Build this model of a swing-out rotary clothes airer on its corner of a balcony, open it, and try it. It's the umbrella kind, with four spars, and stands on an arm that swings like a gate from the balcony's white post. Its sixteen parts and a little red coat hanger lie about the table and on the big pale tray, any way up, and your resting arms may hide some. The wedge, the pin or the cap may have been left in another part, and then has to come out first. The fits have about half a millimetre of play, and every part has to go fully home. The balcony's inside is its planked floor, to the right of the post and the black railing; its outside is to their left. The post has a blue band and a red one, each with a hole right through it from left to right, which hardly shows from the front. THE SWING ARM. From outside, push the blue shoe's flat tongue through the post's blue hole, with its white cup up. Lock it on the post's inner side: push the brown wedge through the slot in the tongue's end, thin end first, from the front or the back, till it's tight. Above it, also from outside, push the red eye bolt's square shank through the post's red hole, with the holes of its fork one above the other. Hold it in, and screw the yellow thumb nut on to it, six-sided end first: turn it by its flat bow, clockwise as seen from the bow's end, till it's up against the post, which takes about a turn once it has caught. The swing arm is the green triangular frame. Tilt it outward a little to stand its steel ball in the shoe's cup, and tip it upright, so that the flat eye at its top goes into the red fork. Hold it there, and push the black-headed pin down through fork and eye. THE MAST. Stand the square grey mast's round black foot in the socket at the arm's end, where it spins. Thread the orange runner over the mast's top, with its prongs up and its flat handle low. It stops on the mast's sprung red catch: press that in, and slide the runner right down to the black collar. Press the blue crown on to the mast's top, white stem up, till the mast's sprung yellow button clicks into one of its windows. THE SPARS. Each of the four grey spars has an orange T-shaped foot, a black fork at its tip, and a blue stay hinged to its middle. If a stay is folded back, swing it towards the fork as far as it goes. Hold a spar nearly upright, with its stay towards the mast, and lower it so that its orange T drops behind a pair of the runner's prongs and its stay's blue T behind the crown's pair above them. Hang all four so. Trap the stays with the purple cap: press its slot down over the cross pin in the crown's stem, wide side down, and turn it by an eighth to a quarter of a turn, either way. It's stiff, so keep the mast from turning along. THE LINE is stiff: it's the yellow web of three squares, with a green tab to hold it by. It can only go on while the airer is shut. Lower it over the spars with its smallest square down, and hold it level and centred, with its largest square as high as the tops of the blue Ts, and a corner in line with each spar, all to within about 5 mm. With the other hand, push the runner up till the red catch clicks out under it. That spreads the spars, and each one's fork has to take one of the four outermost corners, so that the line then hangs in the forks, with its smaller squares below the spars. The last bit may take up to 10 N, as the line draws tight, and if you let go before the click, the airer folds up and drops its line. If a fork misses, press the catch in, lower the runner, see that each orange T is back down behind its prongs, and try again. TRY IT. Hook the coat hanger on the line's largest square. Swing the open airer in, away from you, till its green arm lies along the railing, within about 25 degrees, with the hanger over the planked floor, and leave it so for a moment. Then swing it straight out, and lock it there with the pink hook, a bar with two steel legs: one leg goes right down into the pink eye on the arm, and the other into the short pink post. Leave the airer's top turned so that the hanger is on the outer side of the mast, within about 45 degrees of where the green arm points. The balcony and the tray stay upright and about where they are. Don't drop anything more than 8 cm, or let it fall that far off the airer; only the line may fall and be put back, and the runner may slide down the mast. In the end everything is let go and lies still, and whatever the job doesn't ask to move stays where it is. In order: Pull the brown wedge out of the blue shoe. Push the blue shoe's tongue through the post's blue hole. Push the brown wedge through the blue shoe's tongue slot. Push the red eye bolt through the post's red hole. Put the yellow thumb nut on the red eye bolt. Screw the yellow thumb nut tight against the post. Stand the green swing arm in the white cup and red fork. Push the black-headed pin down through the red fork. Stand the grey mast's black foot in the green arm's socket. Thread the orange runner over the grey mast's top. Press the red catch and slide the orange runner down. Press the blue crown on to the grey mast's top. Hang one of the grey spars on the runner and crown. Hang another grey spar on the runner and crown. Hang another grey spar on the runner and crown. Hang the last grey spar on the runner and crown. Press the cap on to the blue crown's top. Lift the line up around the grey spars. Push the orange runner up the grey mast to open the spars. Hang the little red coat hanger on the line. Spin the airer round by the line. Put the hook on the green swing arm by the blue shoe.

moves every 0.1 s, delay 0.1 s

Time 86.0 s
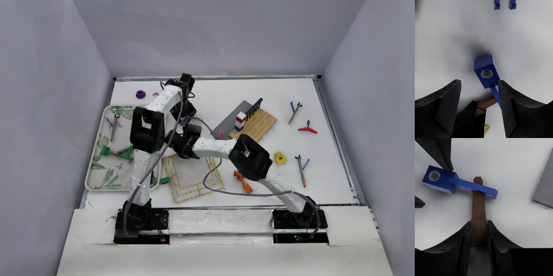C560 R486741396518543588597507477020 L475738412488597520579497561050

L497481505499469500495
L496483502498471500495
L494483500499476501500
L493480501501483501500
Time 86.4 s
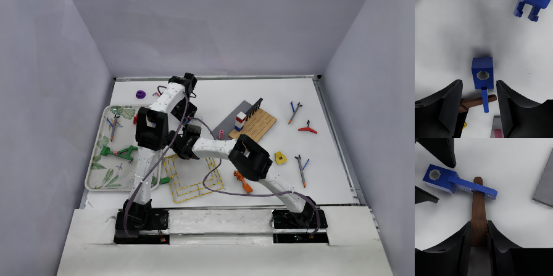C560 R486741396518543588597506477020 L476739412484598511561501579046

L493478504503490501500
L493476507505494501500
L494476509506496501500
L494477509506497501500
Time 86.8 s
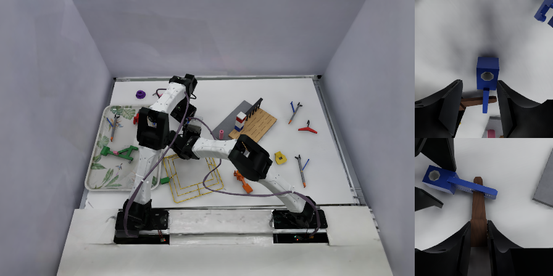C560 R486741396518543588597506477020 L476740411483598506553504585046

L494478509505498501500
L495481507504499500500
L496485505503499500500
L496491502
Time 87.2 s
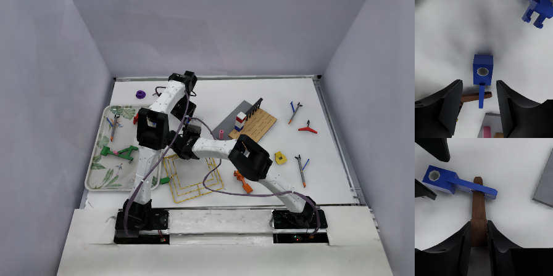C560 R486741396518543588597506477020 L476736413482598509551501586046

L497494501
L498493502
L500493502
L500494502
